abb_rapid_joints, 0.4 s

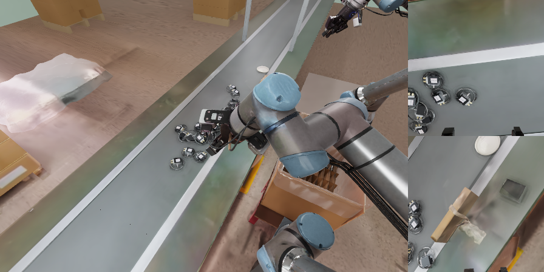R joints 55 -122 107 -92 -72 -165, 391 -508 476, 40 10 -91, -64 -68 -36, 24. L joints 72 -126 112 -103 -82 -16, 376 558 469, 47 -1 -88, -1 100 -1, 53. Camera 143 874 958, 44 -49 -75, -76 -65 -2
T_ROB_R: MoveAbsJ [55.4,-121.5,106.6,-92.4,-72.3,-165.1], vmax, fine, tool0;
T_ROB_R: g_MoveTo 23.8;
T_ROB_L: MoveAbsJ [72.3,-125.8,112.1,-102.8,-82.3,-16.0], vmax, fine, tool0;
T_ROB_L: g_MoveTo 52.6;

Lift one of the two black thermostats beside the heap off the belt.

T_ROB_R: MoveAbsJ [82.9,-110.0,98.4,-86.4,-79.9,-176.0], vmax, fine, tool0;
T_ROB_R: g_MoveTo 24.5;
T_ROB_L: g_MoveTo 52.2;
